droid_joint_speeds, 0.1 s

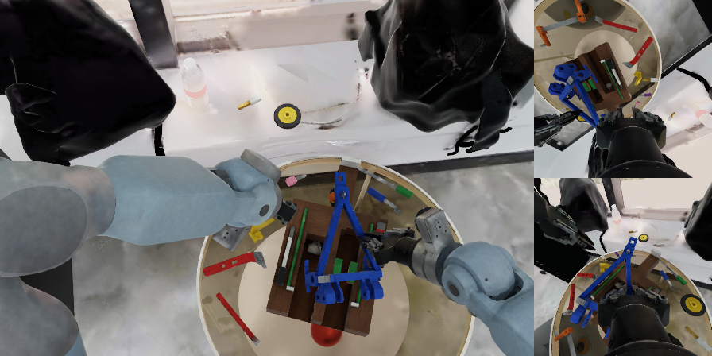R joints -130 -43 87 107 103 -31 -2, 493 -33 221, 24 56 -79, 79 -59 -17, 12. L joints -90 -75 131 -115 13 -17 14, 481 129 258, 36 -11 -93, 24 97 -2, 26. Camera 129 17 1232, 37 15 -92, 39 -92 0

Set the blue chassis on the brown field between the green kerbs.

[0.16, -0.46, -0.02, -0.03, 0.99, -0.25, 0.98, 1.00, 0.44, 0.16, -0.10, 0.52, 0.62, -0.84, -0.24, 0.76]
